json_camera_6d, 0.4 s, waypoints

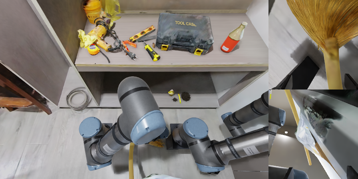R 407 436 800, -85 25 -47, 35 93 -14, 88. L 17 354 1064, -50 34 79, 61 79 5, 88. Camera 622, -1 -50 -87
{"right": {"position": [0.407, 0.436, 0.800], "rotation": [-0.400, 0.281, 0.872, 0.347, 0.927, -0.140], "gripper": 0.088}, "left": {"position": [0.017, 0.354, 1.064], "rotation": [0.613, -0.507, 0.606, 0.610, 0.791, 0.045], "gripper": 0.088}}

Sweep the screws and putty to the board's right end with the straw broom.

{"right": {"position": [0.407, 0.436, 0.800], "rotation": [-0.402, 0.282, 0.871, 0.348, 0.927, -0.139], "gripper": 0.088}, "left": {"position": [0.036, 0.399, 1.100], "rotation": [0.674, -0.459, 0.579, 0.549, 0.836, 0.023], "gripper": 0.088}}
